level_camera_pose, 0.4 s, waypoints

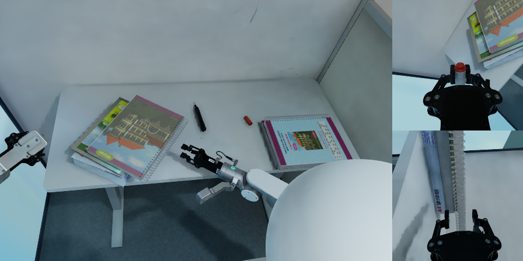R 36 831 538, -89 0 46, 0 -100 0, 45. L -359 636 431, 17 43 89, 63 64 -43, 18. Camera 920, 7 79 61, 100 -9 0
R509708385411500546500400500045 L410659358517543589563564457018

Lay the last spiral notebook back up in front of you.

R491708392411500546500400500044 L410659358517543589564564457000
